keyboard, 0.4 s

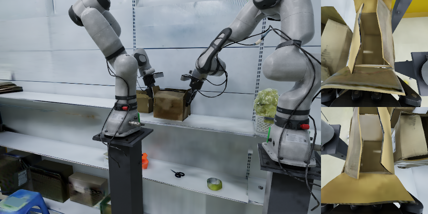R 173 279 1279, -33 94 13, 41 2 91, 53. L -29 272 1368, 33 93 -15, -41 0 -91, 53. Camera 405, 0 23 97, 100 0 0

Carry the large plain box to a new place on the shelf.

R> d56 s17 q1 x1 L> d54 s19 q1 x1
